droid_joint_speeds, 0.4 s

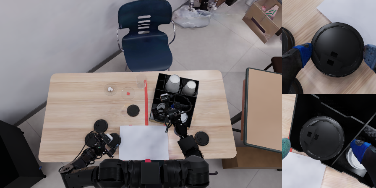R joints 22 15 -25 82 20 -8 -66, 367 -93 132, 47 13 -87, 26 -97 -1, 94. L joints 4 -59 52 73 -32 -15 -19, 198 214 44, 51 -52 -69, -72 -70 -1, 75. Camera -20 46 1293, 38 0 -92, -1 -100 0

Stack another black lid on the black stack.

[-0.29, 0.30, 0.19, 0.40, 0.15, 0.05, -0.04, 0.00, -0.05, -0.02, -0.06, 0.52, -0.12, 0.21, 0.49, 0.35]
